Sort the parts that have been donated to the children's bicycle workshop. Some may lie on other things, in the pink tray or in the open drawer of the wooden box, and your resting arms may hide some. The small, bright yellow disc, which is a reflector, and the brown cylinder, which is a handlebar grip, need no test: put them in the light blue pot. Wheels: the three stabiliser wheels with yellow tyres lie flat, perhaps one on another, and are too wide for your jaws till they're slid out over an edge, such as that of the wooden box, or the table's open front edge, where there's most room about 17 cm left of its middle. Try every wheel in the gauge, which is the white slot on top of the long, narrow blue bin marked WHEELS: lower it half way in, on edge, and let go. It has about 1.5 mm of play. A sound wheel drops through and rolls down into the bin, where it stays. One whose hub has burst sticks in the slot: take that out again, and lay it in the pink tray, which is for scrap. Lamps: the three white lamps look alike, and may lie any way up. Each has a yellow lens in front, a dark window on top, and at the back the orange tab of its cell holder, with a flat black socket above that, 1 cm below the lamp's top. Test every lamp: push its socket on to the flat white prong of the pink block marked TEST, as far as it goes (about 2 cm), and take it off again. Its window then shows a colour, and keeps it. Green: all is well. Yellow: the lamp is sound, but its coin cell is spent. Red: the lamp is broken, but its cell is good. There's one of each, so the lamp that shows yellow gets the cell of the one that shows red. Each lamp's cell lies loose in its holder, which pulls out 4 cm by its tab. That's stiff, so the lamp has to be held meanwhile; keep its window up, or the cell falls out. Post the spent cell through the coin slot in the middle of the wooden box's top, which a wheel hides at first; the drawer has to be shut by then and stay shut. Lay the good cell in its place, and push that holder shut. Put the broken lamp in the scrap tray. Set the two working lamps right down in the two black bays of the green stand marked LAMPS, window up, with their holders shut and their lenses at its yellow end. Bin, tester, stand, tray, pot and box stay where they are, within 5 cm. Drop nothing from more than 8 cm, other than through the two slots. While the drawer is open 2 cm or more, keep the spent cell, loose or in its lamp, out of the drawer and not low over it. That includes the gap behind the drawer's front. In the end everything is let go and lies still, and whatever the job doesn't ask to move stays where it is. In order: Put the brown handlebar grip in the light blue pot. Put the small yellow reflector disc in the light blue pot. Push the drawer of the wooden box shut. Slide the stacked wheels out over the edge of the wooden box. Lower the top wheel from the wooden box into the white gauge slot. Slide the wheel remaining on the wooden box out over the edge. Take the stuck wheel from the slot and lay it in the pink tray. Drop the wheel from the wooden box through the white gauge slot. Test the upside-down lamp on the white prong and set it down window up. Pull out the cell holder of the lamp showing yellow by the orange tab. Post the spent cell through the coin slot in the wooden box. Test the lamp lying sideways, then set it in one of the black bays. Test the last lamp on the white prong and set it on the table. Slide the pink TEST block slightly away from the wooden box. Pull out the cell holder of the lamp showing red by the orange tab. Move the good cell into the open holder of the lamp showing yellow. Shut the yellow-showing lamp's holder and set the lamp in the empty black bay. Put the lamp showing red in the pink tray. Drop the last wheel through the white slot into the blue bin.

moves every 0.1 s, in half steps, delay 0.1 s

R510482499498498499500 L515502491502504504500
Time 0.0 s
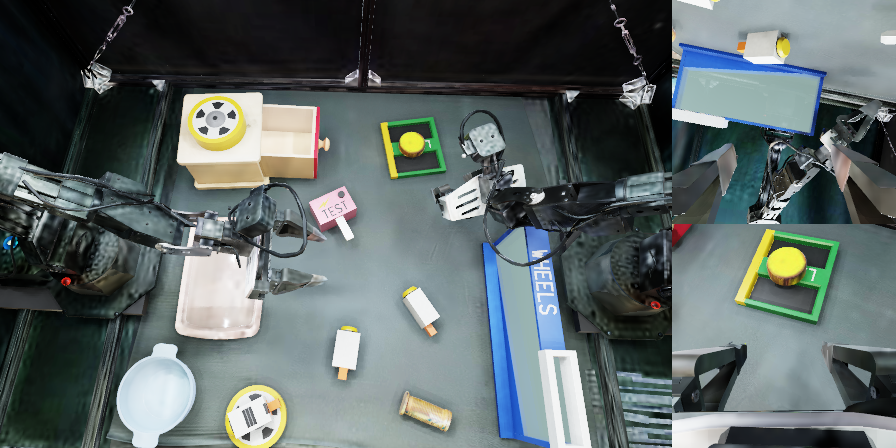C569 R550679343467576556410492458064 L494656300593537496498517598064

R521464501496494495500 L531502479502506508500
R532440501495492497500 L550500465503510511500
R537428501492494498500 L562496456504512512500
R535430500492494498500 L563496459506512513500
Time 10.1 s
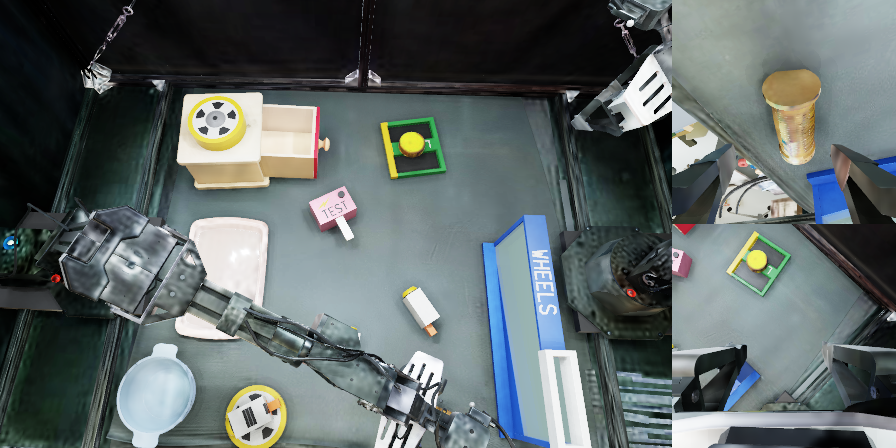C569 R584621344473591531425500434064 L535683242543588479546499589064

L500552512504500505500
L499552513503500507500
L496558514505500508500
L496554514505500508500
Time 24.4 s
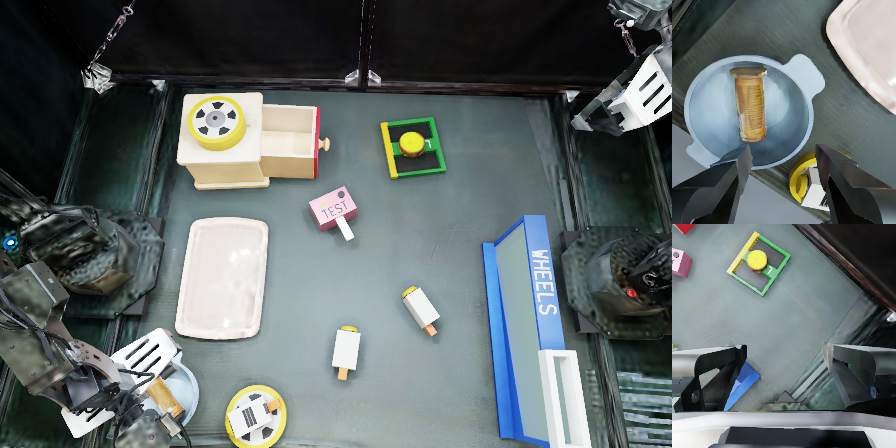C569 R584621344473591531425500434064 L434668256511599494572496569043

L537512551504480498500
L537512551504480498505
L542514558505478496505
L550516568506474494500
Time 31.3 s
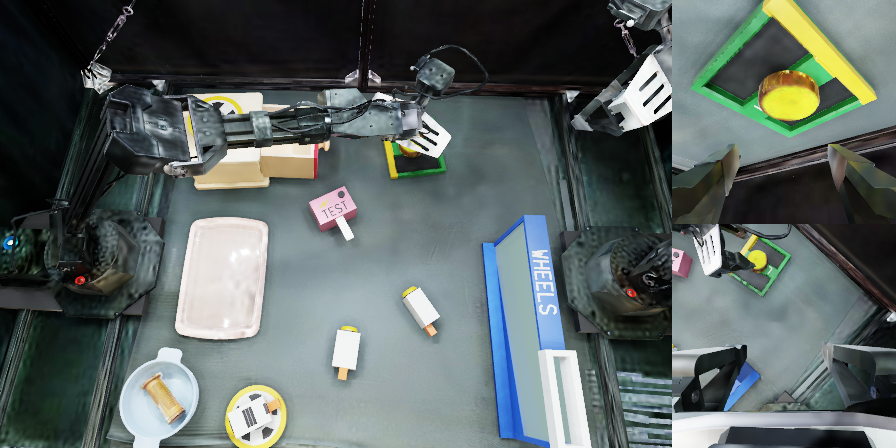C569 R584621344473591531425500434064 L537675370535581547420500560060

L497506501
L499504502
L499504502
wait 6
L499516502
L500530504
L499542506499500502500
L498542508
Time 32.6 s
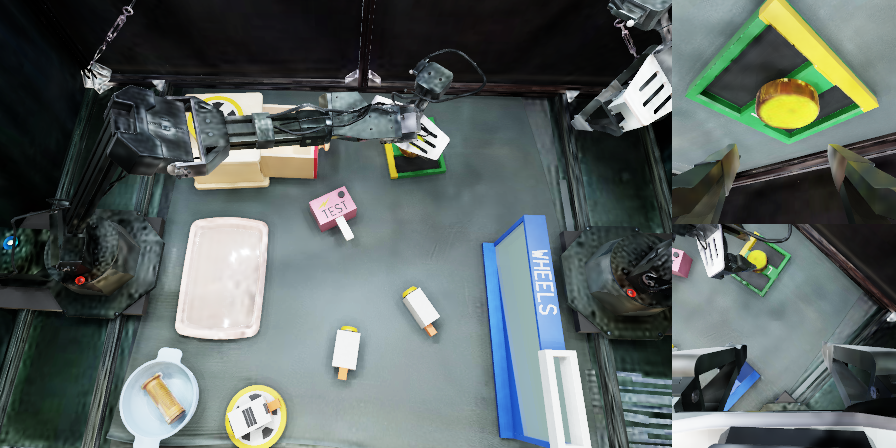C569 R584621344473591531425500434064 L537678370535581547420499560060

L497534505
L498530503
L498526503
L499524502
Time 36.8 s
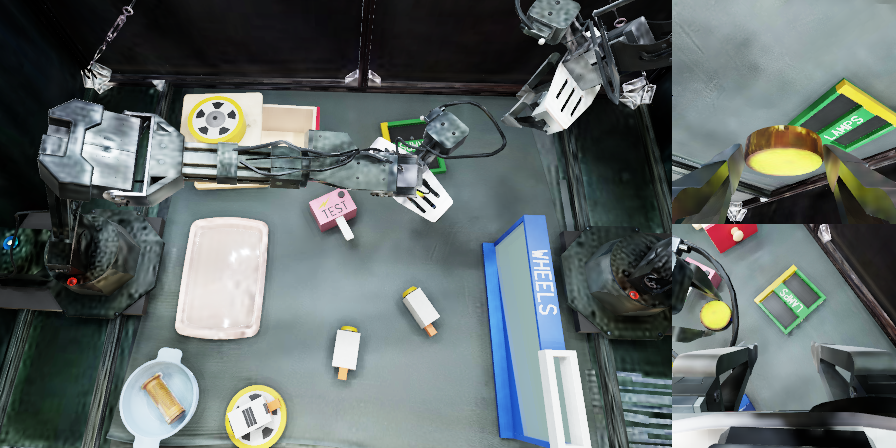C569 R562632352458587527442497418043 L533665335536586536432498573053

R433540518500482507500 L485448421497514498490
R452530510500488504500 L490456435498512496490
R452528513501486505492 L484462434497512498490
R441528516502484508492 L473464432497514501490
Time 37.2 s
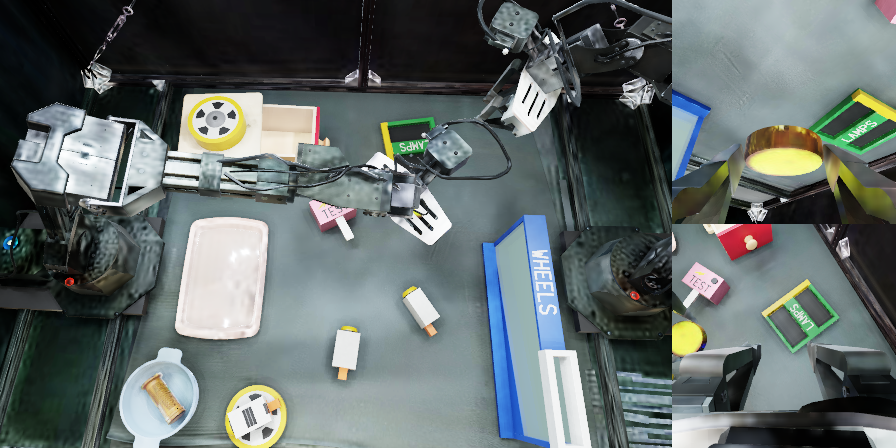C569 R552639354453585523451497413037 L531660324538587532436499577053

R431530521503482511495 L467460424497516501490
R448516515501488510500 L475466438498512499490
R447512517503488511493 L468472438498512499490
R438516521503484511493 L456476438498514499490
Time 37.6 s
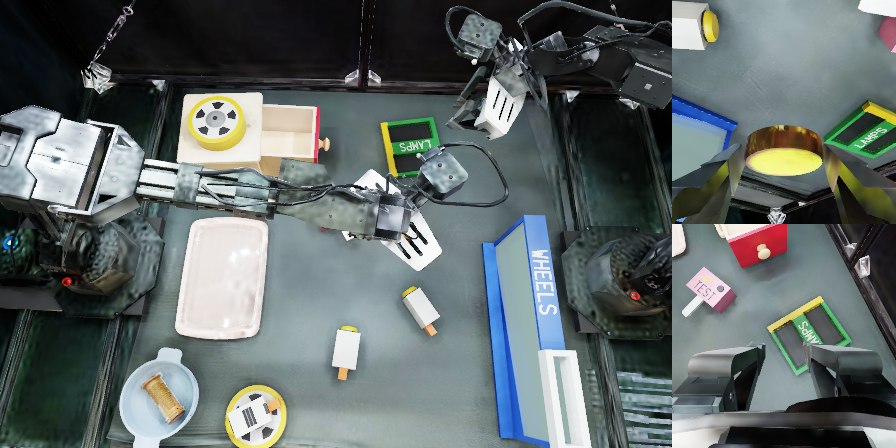C569 R543645357448583519460496409030 L527657313538588529442498581053

R428520522504482512495 L447476433497516501490
R448512515504488509500 L463478445497512498490
R446508516503488511492 L461482445497512498490
R436512520503486511493 L450486444497514501490
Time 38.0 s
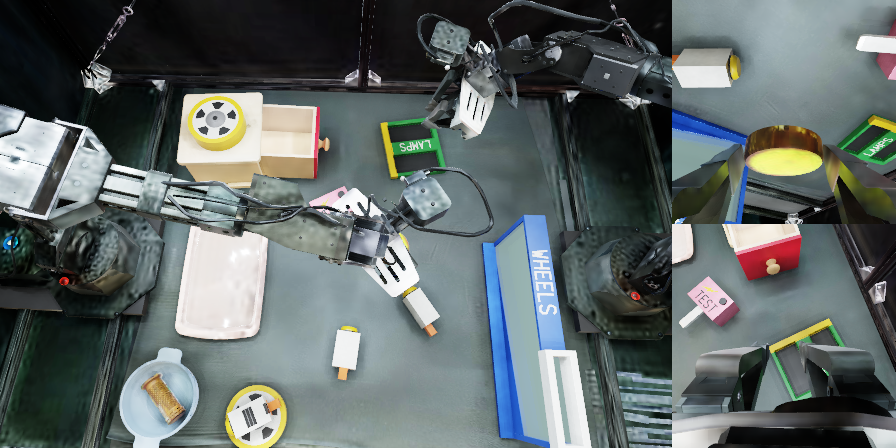C569 R534650360443581515469496405023 L519656304538589525448498585053

R429518524504484512500 L442486438497516501490
R447508517504488509500 L457488448498512499490
R446508516503488511492 L456490450497512501490
R436510520503484511492 L449492445497514501490
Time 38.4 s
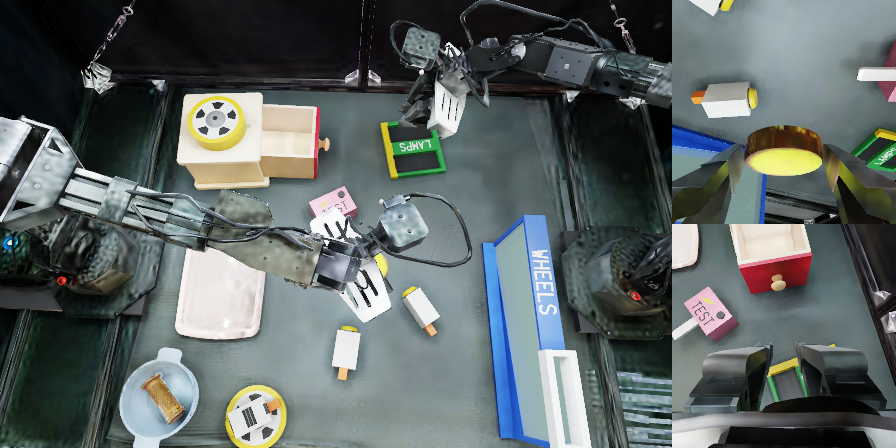C569 R524655364439579510479497402017 L511655296538590522454498589053

R428514522504482512495 L440492437496516502490
R448504515503488511500 L456490450497512501490
R451502515503490511500 L456492450497512501490
R447502517503488511500 L448494447496512502490
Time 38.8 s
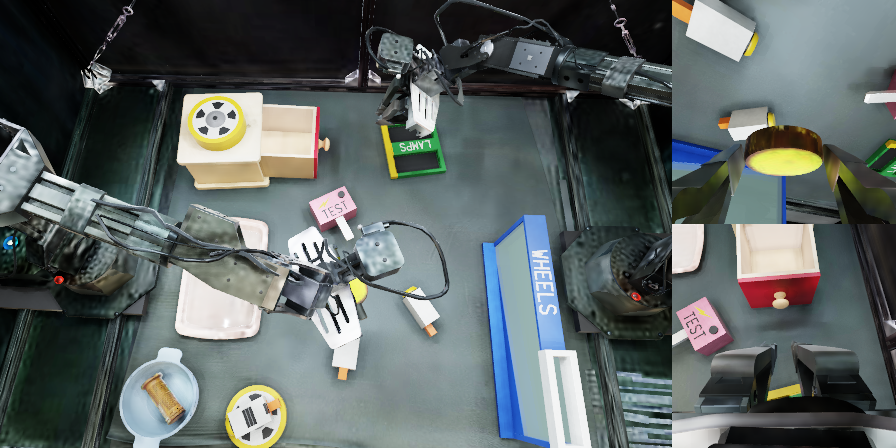C569 R515660367435576505489498401011 L503655287538591518461498592053

R440506517503486511500 L439496439496514502490
R455498512501490510500 L453496450497512501490
R462492509502492508495 L452496452497512501490
R463492510502492508495 L447496449498512503490
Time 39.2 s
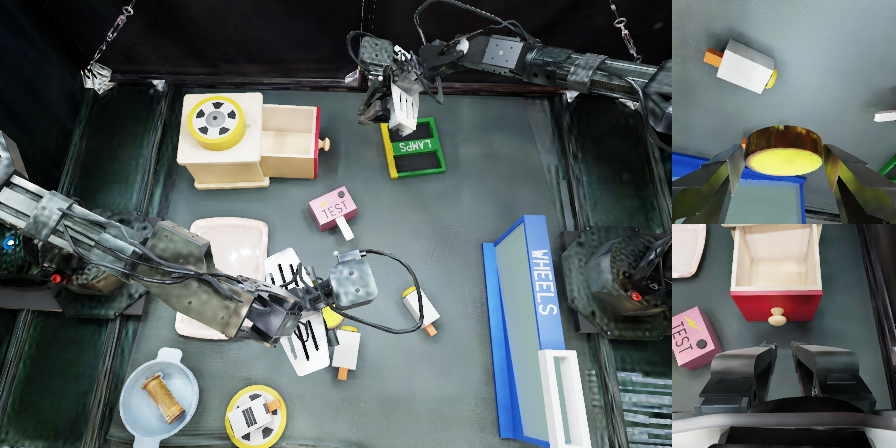C569 R507664369433574501496498400009 L495655279538591514468498595053

R460492511504490509500 L437498438497514505490
R470488507502494508500 L453498450498512503490
R476484504501496505496 L453500455498512503490
R481484505501496505500 L446500450498512503490
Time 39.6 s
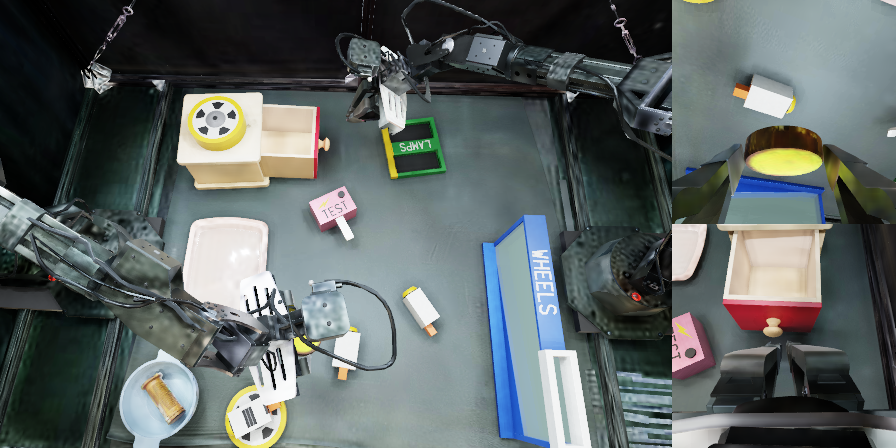C569 R502666371431573499501499400001 L486654270537592511475499597053

R480484502503496507500 L438498441498514503490
R485482502503496507500 L452500452498512503490
R488478500501498505500 L449502457498512503490
R492476502 L441504459497514505490
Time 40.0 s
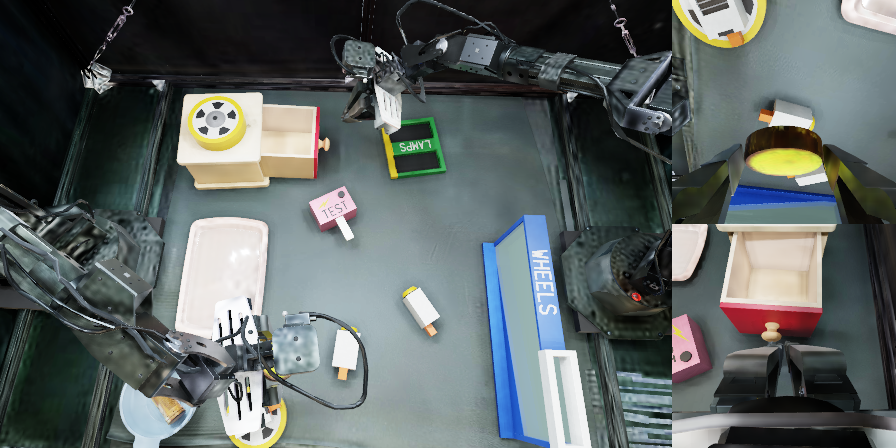C569 R500667372431572498503500400000 L478654262536593507482499598053

R493476500 L428504449497516505490
R495476501 L445504459498514503490
R495478501 L442508469500514504490
R495478501 L433512475500514504490
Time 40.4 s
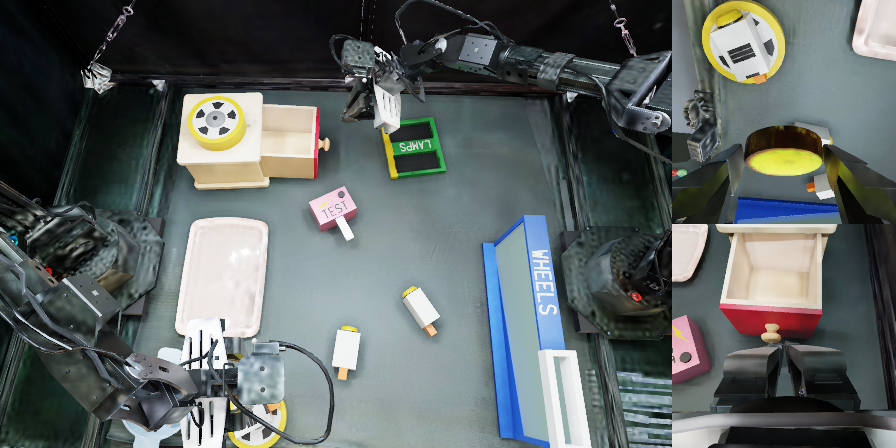C569 R500667372431572497503499400000 L468655255534594503491500600053

R495478501 L420514470499516506490
R495478501 L440510475500514504490
R495478501 L437512485500514504490
R496480502 L428518491501514505490
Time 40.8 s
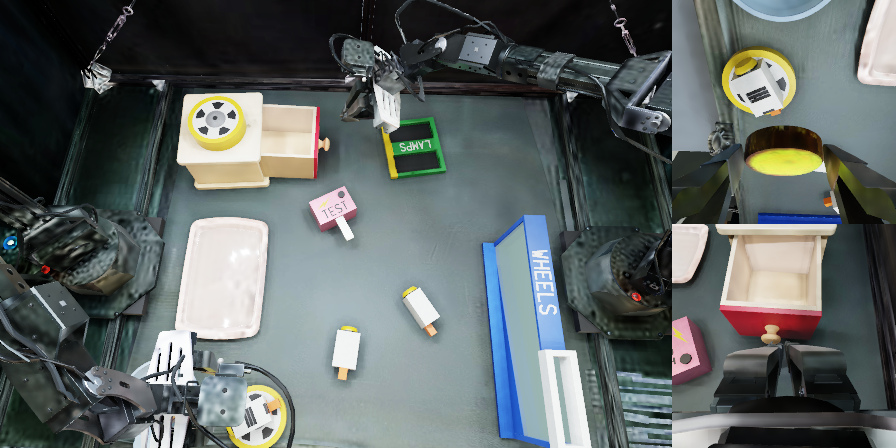C569 R500667372430572497503499400000 L457656251532595500499500600053

R497482501 L415522490500518507490
R498486499 L437518492501514505490
R498486499 L438518495501514505490
R498486499 L428520498501514505490
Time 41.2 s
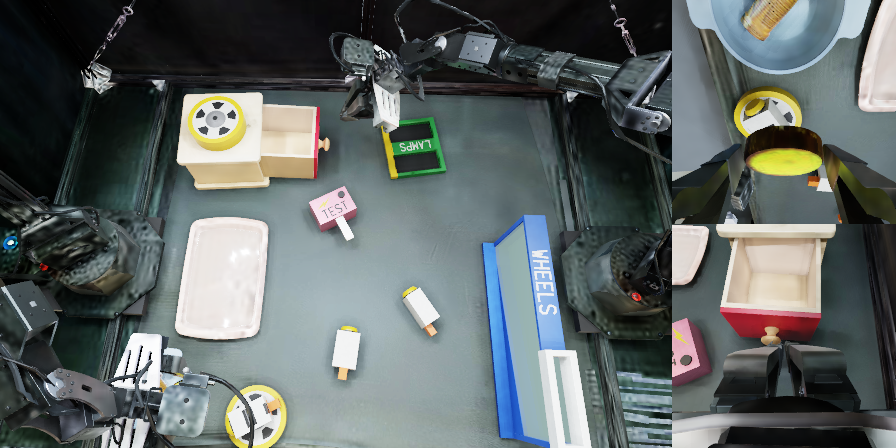C569 R499666372430571497503499400000 L446658249530595498508499600053

R500486500 L416524495501518505490
R500486500 L419534495501518505490
R500488500 L422542497503516507490
R500488500 L449550499501510505490
